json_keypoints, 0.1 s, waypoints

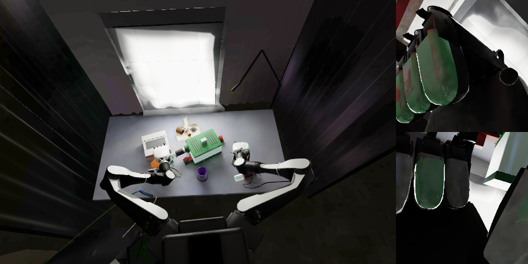R 358 -236 97, 14 57 -81, -93 35 9, 51, tips 47 109 72, 48 34 75, 23 73 8, 36 71 -7, 49 71 -22. L 417 170 78, 37 -46 -81, 90 38 20, 33, tips 27 -102 76, 27 -41 79, 18 -73 13, 35 -70 1, 50 -70 -13. Camera -133 8 1280, 51 -2 -86, -9 -100 -2
{"right": {"points": [341.6, -304.1, 194.9, 391.1, -248.5, 94.3, 324.5, -223.8, 100.4], "thumb": [46.7, 109.4, 71.6], "index": [47.9, 33.7, 75.2], "middle": [23.2, 72.7, 8.4], "ring": [36.4, 71.4, -7.2], "little": [49.1, 71.2, -21.6]}, "left": {"points": [372.0, 224.8, 174.7, 440.6, 179.8, 83.2, 392.9, 159.6, 72.7], "thumb": [27.2, -102.3, 76.2], "index": [27.4, -41.5, 79.3], "middle": [17.7, -73.1, 12.6], "ring": [34.7, -70.1, 1.3], "little": [50.5, -70.4, -13.2]}}

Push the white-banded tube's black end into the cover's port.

{"right": {"points": [340.7, -303.6, 194.0, 393.7, -248.5, 93.7, 321.0, -222.2, 99.7], "thumb": [46.7, 109.0, 71.5], "index": [48.0, 34.2, 75.1], "little": [49.0, 71.2, -21.7]}, "left": {"points": [375.3, 217.0, 174.4, 429.1, 165.2, 79.9, 411.0, 157.5, 75.9], "thumb": [27.2, -102.4, 76.3], "index": [27.4, -41.4, 79.3], "middle": [17.7, -73.1, 12.5]}}
